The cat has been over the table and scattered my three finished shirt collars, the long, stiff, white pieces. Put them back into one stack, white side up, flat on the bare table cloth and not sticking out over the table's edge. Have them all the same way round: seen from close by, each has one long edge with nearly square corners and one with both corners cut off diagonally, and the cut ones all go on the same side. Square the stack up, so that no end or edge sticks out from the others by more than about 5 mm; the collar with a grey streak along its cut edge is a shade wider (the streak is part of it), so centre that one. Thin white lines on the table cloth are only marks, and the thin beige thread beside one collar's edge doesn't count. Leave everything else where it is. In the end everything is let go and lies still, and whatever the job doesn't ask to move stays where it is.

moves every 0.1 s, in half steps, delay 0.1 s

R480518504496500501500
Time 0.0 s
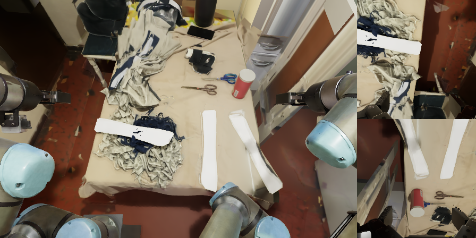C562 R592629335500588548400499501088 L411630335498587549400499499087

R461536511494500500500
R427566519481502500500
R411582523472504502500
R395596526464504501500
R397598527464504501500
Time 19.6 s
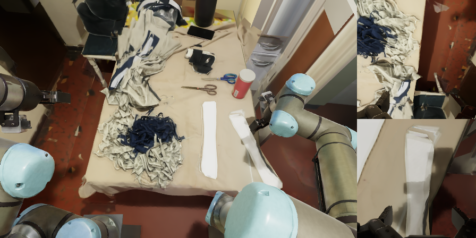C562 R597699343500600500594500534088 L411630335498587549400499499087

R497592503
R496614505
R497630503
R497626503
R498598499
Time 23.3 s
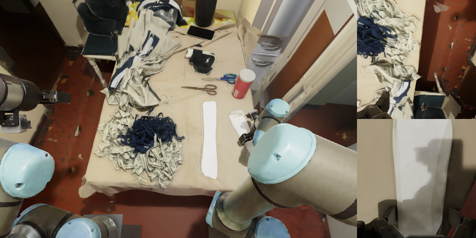C562 R597734344500600500594500533081 L411630335498587549400499499087

R492432500500478500490
R482428497500456500490
R469444492500434500490
R465462491501430498490
R457486489501426498490
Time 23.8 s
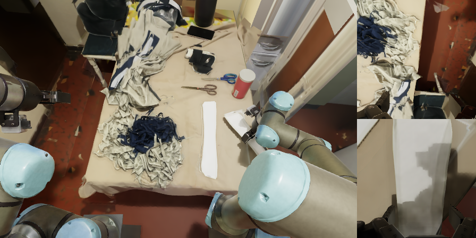C562 R593722343500600500582500558081 L411630335498587549400499499087

R454492486500426500490
R452500485498426499490
R454498488498426499490
R454500488500426500490
R454500486500426500490
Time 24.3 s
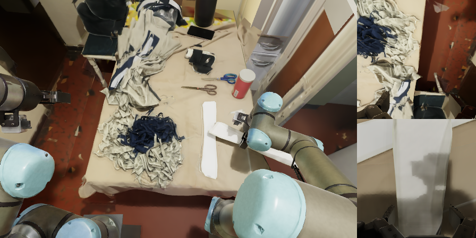C562 R581720340501600500530500595081 L411630335498587549400499499087

R454500488500428500490
R453500489498426499490
R452500491500426500490
R452500491500426500490
R452500493500426500490
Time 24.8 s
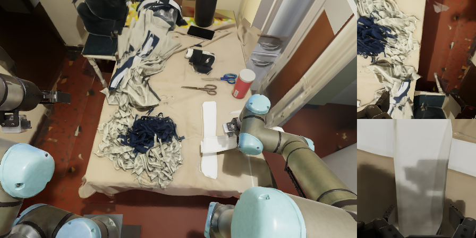C562 R571720337501600500473500596081 L411630335498587549400499499087

R453500498498426499490
R452500500498426499490
R453500504500426500490
R453500504500426500490
R452500506500426500490
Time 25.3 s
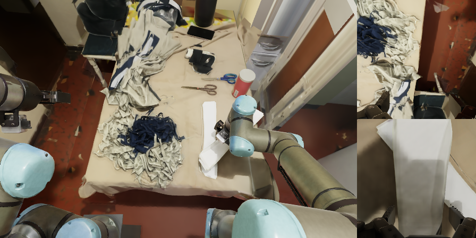C562 R559720337501600500424501565081 L411630335498587549400499499087

R451500508499426497490
R451502508498426499490
R449520509498432499490
R445538508500436500490
R461552505500462500490
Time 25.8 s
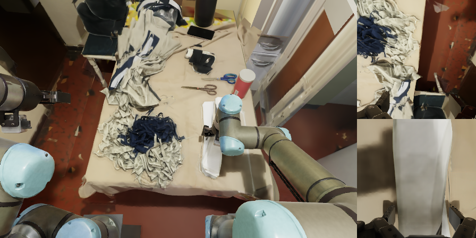C562 R548723339501600499401501515081 L411630335498587549400499499087

R480556502500482500490
R498546499
R498532499
R501516498
R500512500500502500490
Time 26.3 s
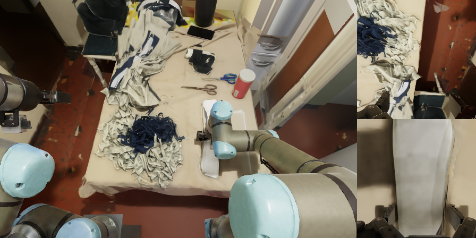C562 R545732339501600500400501507081 L411630335498587549400499499087

R500506500
hold
hold
hold
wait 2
R501500498500500500514
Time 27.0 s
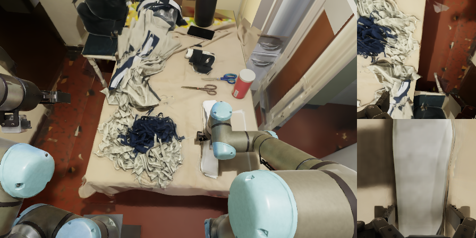C562 R545733339501600500400501508081 L411630335498587549400499499087

R500500500500500500507
R500476500500500500507
R499452502
R500414506
R501394511
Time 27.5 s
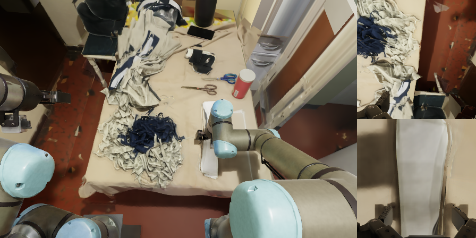C562 R545726339501600499400501508088 L411630335498587549400499499087

R503374524
R503374530
R505374544
R504378547
R506378554
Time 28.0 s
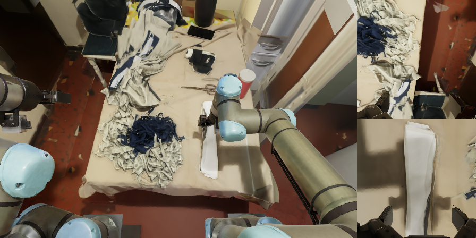C562 R546698346501600499400501508088 L411630335498587549400499499087

R506380554
R507388552
R504398547
R503422537
R504440528
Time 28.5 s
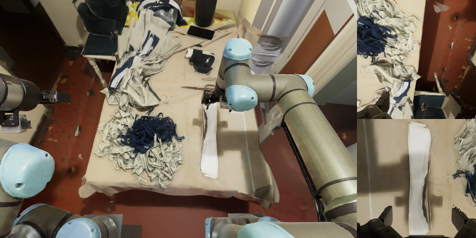C562 R547673357501600500400501508088 L411630335498587549400499499087

R502472513
R502486507
hold
hold
hold
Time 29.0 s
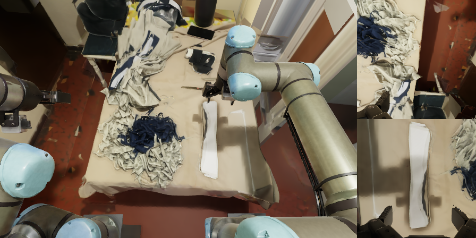C562 R547670359501600500400501508088 L411630335498587549400499499087

hold
hold
hold
hold
hold
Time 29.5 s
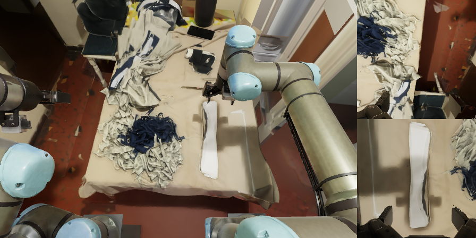C562 R547670359501600500400501508088 L411630335498587549400499499087

hold
hold
hold
hold
hold
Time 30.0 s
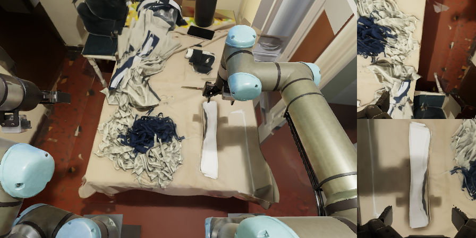C562 R547670359501600500400501508088 L411630335498587549400499499087

done
